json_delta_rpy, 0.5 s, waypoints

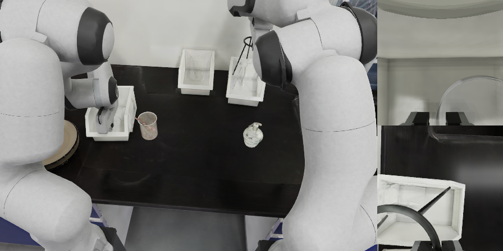R 711 -215 266, -1 0 -100, -100 0 1, 8. L 458 344 21, -21 0 -98, 98 8 -21, 14. Camera -212 -21 811, 66 4 -75, 7 -100 1

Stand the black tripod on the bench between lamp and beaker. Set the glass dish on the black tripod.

{"right": {"position": {"x": -2.1, "y": 1.9, "z": 0.0}, "rotation": {"roll": 0.1, "pitch": 0.0, "yaw": 0.1}, "grip": 0.00}, "left": {"position": {"x": 3.8, "y": 2.7, "z": -1.8}, "rotation": {"roll": -0.8, "pitch": -0.8, "yaw": 0.0}, "grip": 0.00}}
